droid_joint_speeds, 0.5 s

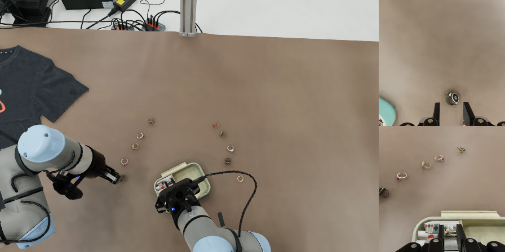R joints 9 -57 87 -46 58 47, 362 13 54, 62 35 -70, 49 -87 1, 18. L joints -32 -110 -96 -122 -115 137, 384 185 46, -1 -29 -96, 52 82 -25, 31. Camera 211 -28 844, 40 -1 -92, 3 -100 3

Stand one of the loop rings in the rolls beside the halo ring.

[0.00, 0.01, -0.03, 0.02, 0.00, 0.00, 1.00, 0.00, 0.00, 0.00, 0.00, 0.00, 0.00, 0.65]
